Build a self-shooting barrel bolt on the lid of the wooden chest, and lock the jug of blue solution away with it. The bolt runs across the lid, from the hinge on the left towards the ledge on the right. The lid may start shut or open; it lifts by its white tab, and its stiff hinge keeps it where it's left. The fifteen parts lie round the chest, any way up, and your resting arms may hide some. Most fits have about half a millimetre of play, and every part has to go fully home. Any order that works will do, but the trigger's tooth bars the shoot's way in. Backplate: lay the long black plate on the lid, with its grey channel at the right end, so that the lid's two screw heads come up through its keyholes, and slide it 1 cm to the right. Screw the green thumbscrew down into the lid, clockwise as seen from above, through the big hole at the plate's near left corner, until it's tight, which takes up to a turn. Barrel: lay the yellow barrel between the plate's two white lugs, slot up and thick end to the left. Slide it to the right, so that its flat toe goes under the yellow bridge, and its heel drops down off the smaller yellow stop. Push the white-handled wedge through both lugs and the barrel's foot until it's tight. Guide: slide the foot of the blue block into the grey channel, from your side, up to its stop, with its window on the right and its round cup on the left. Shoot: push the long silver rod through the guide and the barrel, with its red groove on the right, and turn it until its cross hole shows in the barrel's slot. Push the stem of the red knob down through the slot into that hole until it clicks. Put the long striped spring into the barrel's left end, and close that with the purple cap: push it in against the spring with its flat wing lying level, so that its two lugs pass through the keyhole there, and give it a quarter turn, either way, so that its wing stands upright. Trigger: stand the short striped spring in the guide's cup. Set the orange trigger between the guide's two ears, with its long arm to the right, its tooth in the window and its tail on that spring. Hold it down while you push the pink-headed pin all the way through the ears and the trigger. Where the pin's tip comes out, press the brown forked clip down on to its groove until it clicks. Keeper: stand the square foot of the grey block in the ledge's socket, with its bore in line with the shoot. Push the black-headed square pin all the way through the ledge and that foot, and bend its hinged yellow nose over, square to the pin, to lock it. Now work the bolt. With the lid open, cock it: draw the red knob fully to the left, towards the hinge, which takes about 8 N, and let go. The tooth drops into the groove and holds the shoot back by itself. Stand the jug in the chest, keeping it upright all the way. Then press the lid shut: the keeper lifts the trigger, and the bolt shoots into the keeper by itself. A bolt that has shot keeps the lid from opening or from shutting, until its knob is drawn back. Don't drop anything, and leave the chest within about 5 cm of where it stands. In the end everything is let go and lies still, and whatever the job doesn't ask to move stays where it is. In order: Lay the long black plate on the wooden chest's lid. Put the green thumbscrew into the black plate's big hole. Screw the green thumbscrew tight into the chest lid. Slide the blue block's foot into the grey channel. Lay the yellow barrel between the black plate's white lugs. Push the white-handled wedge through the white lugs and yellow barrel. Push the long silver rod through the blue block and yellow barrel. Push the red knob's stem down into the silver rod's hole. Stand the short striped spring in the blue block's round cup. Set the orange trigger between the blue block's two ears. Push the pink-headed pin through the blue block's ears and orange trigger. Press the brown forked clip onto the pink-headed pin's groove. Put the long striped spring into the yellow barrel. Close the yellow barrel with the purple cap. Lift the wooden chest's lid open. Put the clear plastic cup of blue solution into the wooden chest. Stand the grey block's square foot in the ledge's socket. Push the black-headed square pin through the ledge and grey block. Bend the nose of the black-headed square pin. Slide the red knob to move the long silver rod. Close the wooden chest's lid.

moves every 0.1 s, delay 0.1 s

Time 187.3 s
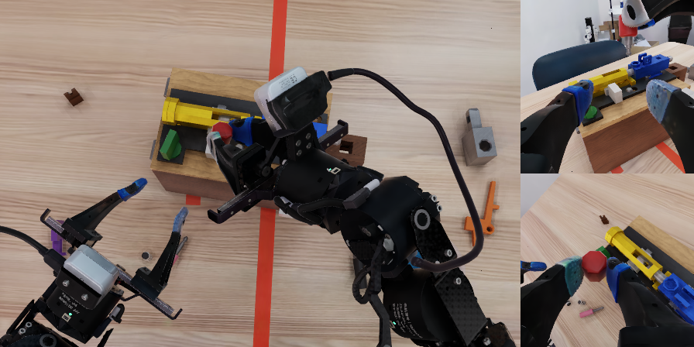C576 R489650298433550556574532560019e552641226 L476657284558495581581515443054e414623218

R501511519512503488490 L498511513501493507519
R500505511507502493490 L500505509501496504510
R499505509506502494490 L501504507500496503518
R501506512507502493490 L499505508501495504517
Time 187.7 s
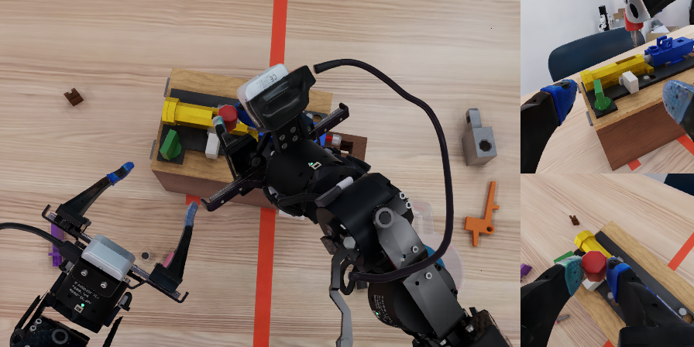C576 R490653304443551564579514559019e551641229 L474661287552500586584522450080e416625218

R500507511507502493490 L500505508501496504509
R499502507504502496490 L501503506500498503500
R498502503502500499490 L500502506501497502506
R498503503502500499490 L499503506501496503506e506507495
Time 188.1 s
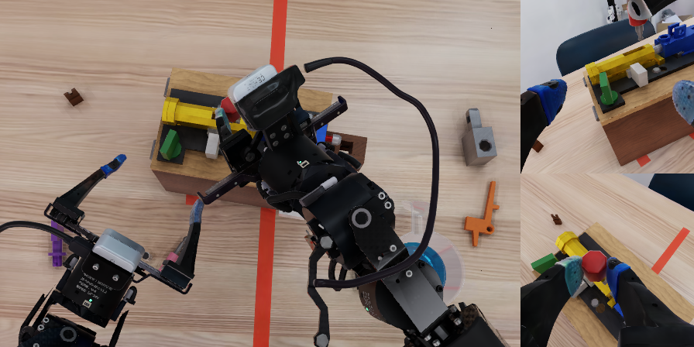C576 R491656307448551568581505558019e550641229 L474663289547502588585526454091e417627218

R500505503 L500504506500497503500e507508494
R498504502502500499490 L499504505500496503500
R498504502 L499507504499496503500
R498505501501500499490 L499506505500497503500
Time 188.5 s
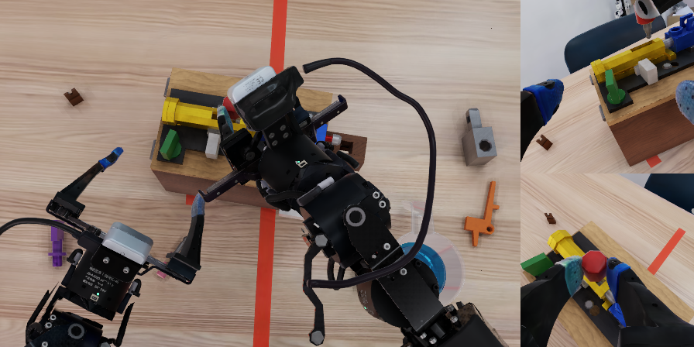C576 R491658308449551570582502558019e550641230 L473665291543504590585531458094e419629217

R499503500 L500502504
R498500500 L501499502
R498498500 L501498502
R498499500 L501498502
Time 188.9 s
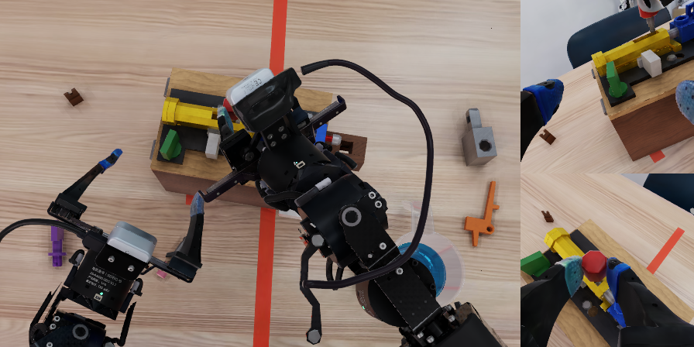C576 R491659308450551570582501557019e550641230 L473666291542506591585532459094e420629217

R498499500 L501498502
R498499500 L501498502
R498499500 L501498502
L500498502
L500499501
hold
